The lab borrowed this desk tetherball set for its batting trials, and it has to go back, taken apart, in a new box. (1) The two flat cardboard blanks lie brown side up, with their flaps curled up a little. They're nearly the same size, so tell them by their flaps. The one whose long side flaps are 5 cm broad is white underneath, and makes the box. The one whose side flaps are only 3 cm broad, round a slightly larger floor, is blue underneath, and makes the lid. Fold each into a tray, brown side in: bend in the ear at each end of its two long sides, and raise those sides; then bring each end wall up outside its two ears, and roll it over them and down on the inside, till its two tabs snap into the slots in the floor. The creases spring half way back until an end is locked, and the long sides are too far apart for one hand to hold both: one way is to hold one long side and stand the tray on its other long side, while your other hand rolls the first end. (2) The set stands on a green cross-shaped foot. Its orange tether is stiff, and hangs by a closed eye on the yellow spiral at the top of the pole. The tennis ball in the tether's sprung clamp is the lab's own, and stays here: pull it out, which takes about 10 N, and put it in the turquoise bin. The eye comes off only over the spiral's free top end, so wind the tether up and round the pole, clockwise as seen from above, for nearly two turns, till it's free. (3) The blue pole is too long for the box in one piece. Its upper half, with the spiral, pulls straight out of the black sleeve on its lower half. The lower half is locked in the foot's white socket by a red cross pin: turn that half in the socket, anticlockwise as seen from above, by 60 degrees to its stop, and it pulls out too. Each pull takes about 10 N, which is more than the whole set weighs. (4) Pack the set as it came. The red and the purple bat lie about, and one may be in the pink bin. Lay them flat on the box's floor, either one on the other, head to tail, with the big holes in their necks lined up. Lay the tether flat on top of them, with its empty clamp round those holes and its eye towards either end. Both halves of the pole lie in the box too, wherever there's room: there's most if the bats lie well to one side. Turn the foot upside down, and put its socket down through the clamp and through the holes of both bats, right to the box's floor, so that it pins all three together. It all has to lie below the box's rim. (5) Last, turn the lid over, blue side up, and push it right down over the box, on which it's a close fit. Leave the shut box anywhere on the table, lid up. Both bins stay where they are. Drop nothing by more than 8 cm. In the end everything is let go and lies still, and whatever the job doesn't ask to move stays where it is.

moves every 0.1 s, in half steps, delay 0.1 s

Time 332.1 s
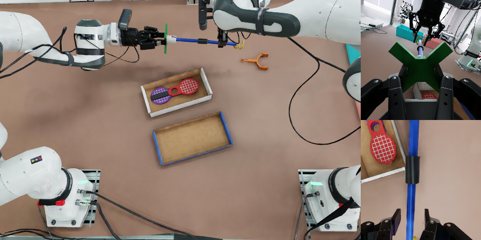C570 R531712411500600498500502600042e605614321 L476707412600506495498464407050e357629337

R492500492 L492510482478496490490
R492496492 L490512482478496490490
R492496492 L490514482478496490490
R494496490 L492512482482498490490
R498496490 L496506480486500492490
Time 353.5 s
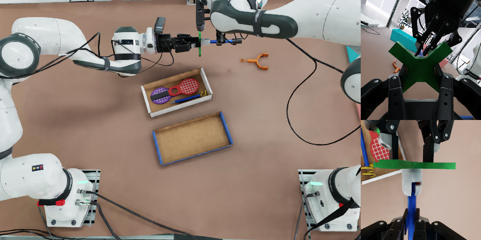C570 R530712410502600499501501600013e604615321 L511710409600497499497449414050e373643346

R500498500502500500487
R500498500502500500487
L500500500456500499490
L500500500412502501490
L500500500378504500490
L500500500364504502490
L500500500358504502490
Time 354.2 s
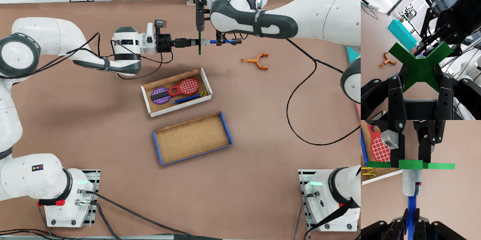C570 R529712410502600499501501600013e604615321 L511710409600497498496418443050e373643346

L500500500356506502490
L502498500400500503490
R504502500 L504496498444494501490
R506502498 L504498496482494502490
R504504498 L504500496502496502490
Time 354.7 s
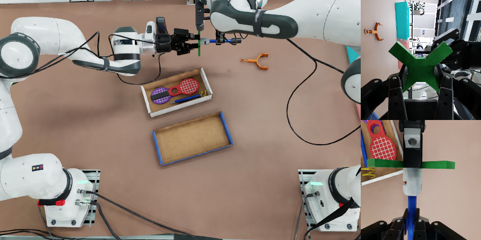C570 R529711410501600500500500600013e604615321 L510709410600496500496400506050e373642346

R516506502500500498490 L498502502506496504490
R528506504498500496490 L490504508506496504490
R540508507498500492490 L482504512504494504490
R554508507498502490490 L474506514504494504490
R554506507498502490490 L472506514502494504490
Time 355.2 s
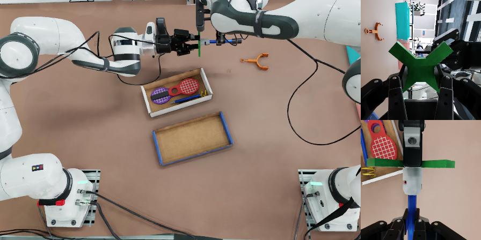C570 R529711410501600500500500600013e604614320 L510709409600496500496400505050e373642346

R554504505498500492490 L472504514502494502490
R548502503498500492490 L474502510
R544500503498498494490 L476502510
R538498501498498494490 L478502508
R528496500 L484500504
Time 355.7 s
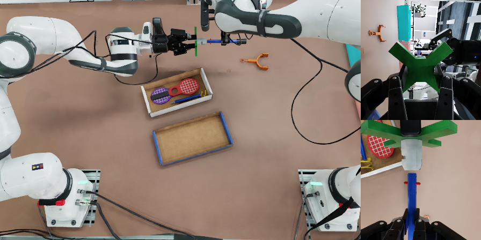C570 R535713411503600499502501600013e605613320 L507710411600497502497400505050e371641345

R520494498 L490500500
R518494498 L492502500
R518494500 L492502500
R518494502 L490502502
R520492500500496502490 L482498498502500500490
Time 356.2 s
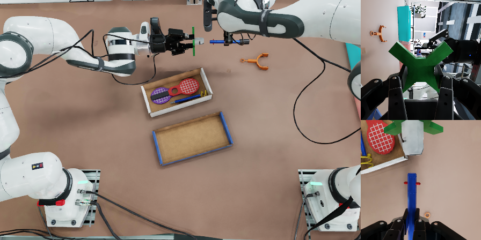C570 R537713410504600499503501600013e606612320 L505710411600497502497400505050e369640345

R518490498502494504490 L478496494
R516490496502494508490 L476496490
R516490494500496506490 L476498492
R514492492498496504490 L478500494
R508492490496498504490 L484500496
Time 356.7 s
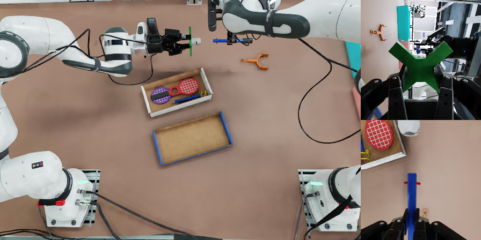C570 R541712411503600501502499600013e608610318 L501709410600497502497400506050e367638344

R504494492496498504490 L484502498
R504494494498496506490 L482502498
R500496494498496506490 L486502498
R498494494496498506490 L490502500
R496494492496498504490 L496502500
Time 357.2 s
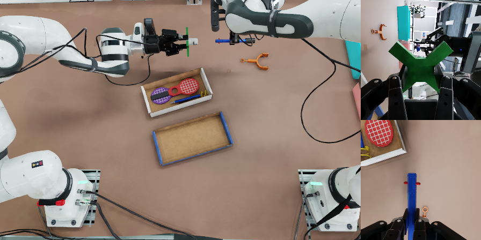C570 R543712411503600501501499600013e609609317 L498709409600497502497400506050e365637343

R492492494496498504490
R492494494496498504490
R492494494496498504490
R494494494496498504490
R496494496
R498496498
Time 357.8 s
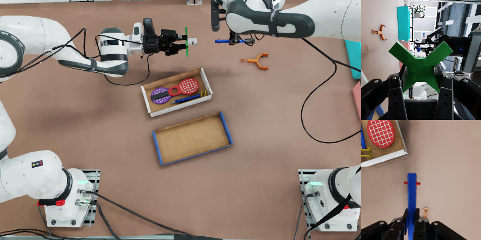C570 R543712410502600501501499600013e610609317 L498709409600497502497400505050e365637343

hold
L504502500
hold
hold
hold
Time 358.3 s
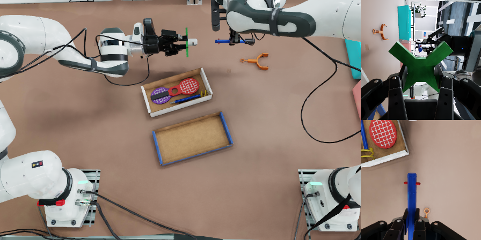C570 R543712410501600500500500600013e610608317 L498709409600497502497400504050e366636343

hold
hold
hold
hold
hold
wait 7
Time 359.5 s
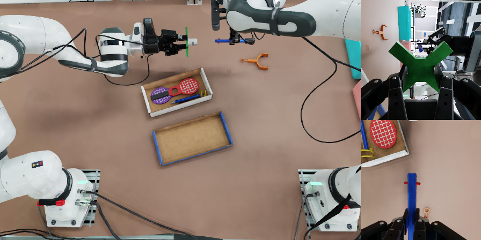C570 R543711410501600499500501600013e610608317 L498709409600497502497400504050e365636343

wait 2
L470496500
L442492499
L412488499
L416490493
R484502478500498500490 L408492481500506504490
R469506456500496500490 L408492471502508506490
R455508433500494500490 L404492469502510506490
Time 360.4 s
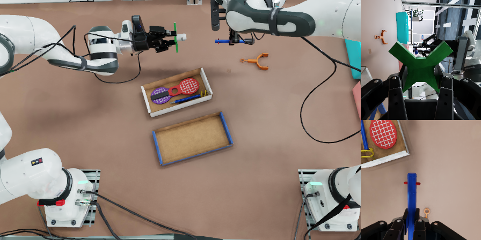C570 R542712409501600499500501600013e610609317 L485707414600495505495400503050e359634341

R461508437 L420496467500508506490
R463508431502498500490 L418498467506510512490
R465506427504498500490 L417500463514512516490
R463506419504498502490 L411498463520514518490
R461504411506498500490 L417498463526514520490
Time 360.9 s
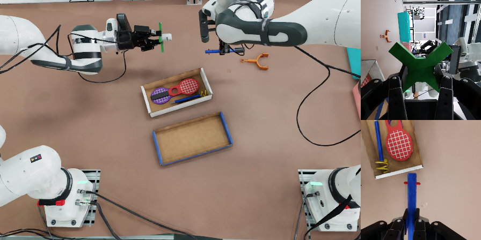C570 R531714399501600497494503600013e607608315 L470705413600498503498400497050e353628336

R461500409506498500490 L427502463530514522490
R463500409506498500490 L439506461532514522490
R463500411506498500490 L451508461532514522490
R463502413506498500490 L457510461532514522490
R463504415508498500490 L461512463532512522490
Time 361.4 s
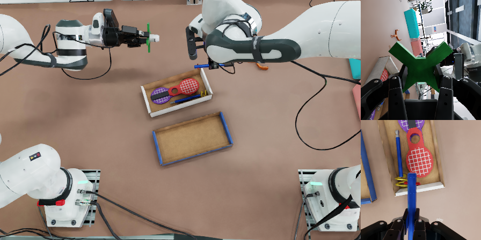C570 R520716383500600496490504599013e604607311 L458704412600509499508402479050e351621331

R459508423508498500490 L462514465534512524490
R455512429508498500490 L462516467534512524490
R453514435508496498490 L464518469534512526490
R447522447508498498490 L464520473534510526490
R439532459508498498490 L464522473534510528490
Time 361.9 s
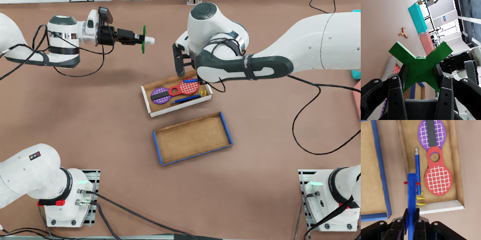C570 R508718368500600496486504599013e601607308 L454704409598519496516410460050e353615326

R430542471510498500490 L464522475534510528490
R420548485510498500490 L464522475534512528490
R414552495510498500490 L464520475534512526490
R412552501508500498490 L464520477534514526490
R408552505508500498490 L462520477534514526490
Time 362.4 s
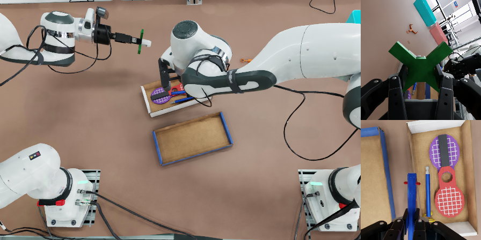C570 R495725359500600496484504599013e593612309 L450705407595531496523422441050e356610322

R410550507508500498490 L462520477534514526490e523466464
R412550507510500498490 L462520479534514526490
R418554509510500496490 L460520477536518529490
R422558509510500496490 L458522479538520531490
R440550513510500496490 L462520481532518528490
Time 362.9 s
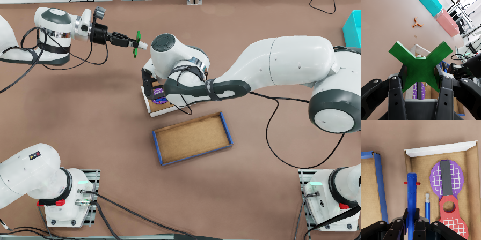C570 R479735356499600495482504598013e582625312 L446706405591542495524439425050e358605317

R460552517510502496490 L460520483534520528490
R476552520510502496490 L458522481538524531490
R490550522510502496490 L454522481542528533490
R496550520510502496490 L452522481542530535490
R498550520510502498490 L452520483541532537490
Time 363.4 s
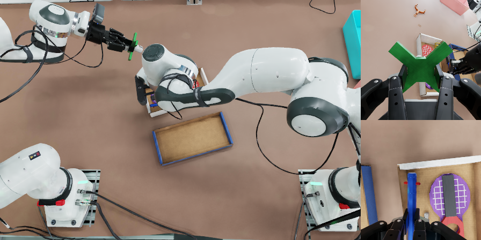C570 R472746356500600495481505598013e576636313 L441707403584555494519460411050e362602313

R496552516510502498490 L452520483541532537490
R496540514510502500490 L452518485541534537490
R494526512512502500490 L452518485542534535490
R494510512512502500490 L452516485540536535490
R494500514512502500490 L450516487540536535490
